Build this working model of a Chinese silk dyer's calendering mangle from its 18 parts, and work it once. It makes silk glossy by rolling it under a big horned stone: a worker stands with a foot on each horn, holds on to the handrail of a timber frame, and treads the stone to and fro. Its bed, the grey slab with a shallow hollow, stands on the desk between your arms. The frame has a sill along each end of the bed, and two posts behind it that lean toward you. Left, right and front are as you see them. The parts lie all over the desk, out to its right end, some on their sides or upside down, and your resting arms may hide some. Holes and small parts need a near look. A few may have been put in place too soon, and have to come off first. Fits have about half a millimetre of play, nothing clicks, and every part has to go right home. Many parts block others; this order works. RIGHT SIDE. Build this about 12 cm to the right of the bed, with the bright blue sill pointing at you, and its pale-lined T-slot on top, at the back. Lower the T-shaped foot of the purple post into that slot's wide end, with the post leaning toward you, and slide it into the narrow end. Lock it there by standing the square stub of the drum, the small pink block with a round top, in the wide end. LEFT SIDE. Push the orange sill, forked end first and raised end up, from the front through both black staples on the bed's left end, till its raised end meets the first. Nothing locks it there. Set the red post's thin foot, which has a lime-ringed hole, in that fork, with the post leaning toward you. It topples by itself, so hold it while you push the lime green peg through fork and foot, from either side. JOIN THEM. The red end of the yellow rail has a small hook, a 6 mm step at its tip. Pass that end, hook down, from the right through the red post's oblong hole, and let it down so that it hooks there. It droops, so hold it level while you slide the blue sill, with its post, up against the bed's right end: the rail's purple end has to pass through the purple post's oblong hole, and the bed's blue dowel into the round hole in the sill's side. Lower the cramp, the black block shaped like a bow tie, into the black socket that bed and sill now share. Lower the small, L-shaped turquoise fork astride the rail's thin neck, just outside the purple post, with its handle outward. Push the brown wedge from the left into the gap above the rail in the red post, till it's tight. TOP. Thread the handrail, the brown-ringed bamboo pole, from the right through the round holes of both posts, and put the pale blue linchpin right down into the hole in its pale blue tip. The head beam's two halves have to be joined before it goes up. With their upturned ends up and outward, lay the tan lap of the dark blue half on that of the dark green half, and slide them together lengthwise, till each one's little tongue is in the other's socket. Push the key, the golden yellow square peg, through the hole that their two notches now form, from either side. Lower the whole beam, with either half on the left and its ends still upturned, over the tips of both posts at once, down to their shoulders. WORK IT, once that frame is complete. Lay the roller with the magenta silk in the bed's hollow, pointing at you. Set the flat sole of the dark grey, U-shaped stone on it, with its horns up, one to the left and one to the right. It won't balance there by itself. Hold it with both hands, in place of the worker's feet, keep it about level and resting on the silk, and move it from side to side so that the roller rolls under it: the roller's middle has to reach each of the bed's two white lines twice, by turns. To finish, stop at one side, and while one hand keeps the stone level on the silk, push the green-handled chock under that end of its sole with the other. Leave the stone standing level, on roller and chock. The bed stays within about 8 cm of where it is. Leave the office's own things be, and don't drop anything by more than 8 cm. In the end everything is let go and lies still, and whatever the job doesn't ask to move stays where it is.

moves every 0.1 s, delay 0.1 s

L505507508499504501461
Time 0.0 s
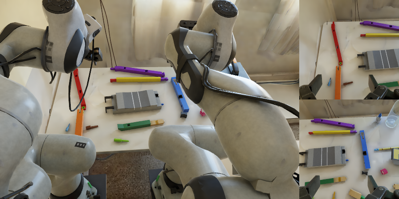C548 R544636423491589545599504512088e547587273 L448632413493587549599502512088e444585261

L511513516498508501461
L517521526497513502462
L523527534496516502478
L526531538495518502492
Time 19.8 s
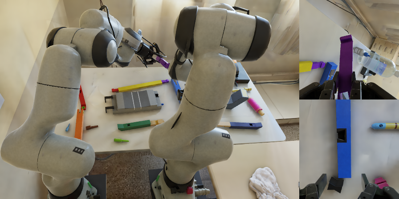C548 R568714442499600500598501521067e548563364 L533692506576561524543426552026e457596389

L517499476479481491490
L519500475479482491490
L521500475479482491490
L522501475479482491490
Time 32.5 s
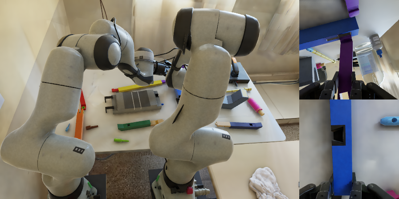C548 R568728441499600500598501521031e548569376 L560700490588538528481474595026e460602392

L499513500
L499516499
L499515499
L499515498
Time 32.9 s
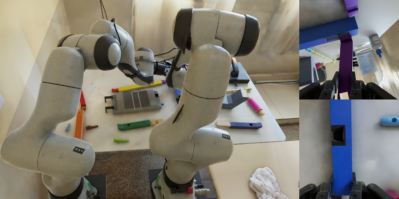C548 R568728441499600500598501521031e548569376 L560700491589537528481474595026e460603392

L500500500500500500490
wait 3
L499496500
L499492500499500501490
L499492500
L499493499
L498495497
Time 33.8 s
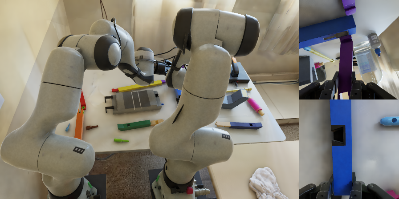C548 R568728441499600500598501521031e548569376 L561699491589536528481473594026e460603392

L498496496
L498496496
L498496496
L498497495
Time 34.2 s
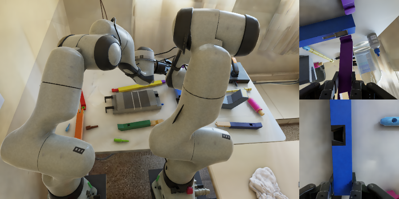C548 R568728441499600500598501521031e548569376 L561699492588537529480474594026e460603392

L498499495
L498501495
L498502495
L498502496
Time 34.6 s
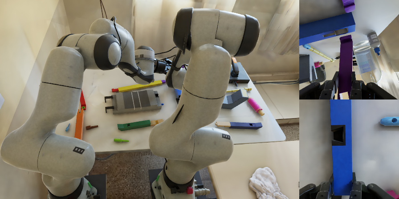C548 R568728441499600500598501521031e548569376 L561698491588538528481474595026e460602392

L498501498
hold
hold
L499499501
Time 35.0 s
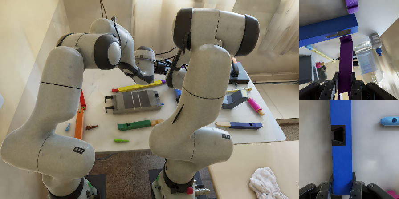C548 R568728441499600500598501521031e548569376 L560699490588538528481475595026e460601392

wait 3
L500501501
L499504501
L499505501
L500506501
L501506501
L501505502
L501504502
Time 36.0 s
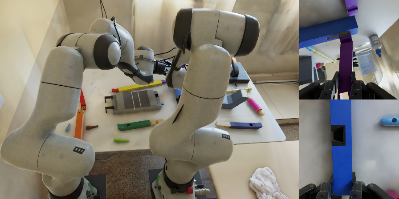C548 R568728441499600500598501521031e548569376 L560699490588539528481475595026e460601392

L502504502
L502504502
L502504502
L502504502
L502503502
L502503502
L502502503
L502500503
L502499504
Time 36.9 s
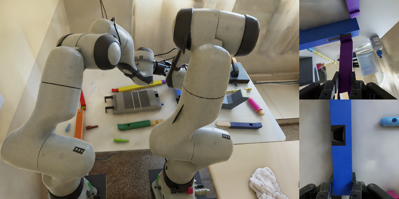C548 R568728441499600500598501521031e548569377 L560700490588539527481475595026e460602392

L502500504
L501501503
L501503502
L501505501
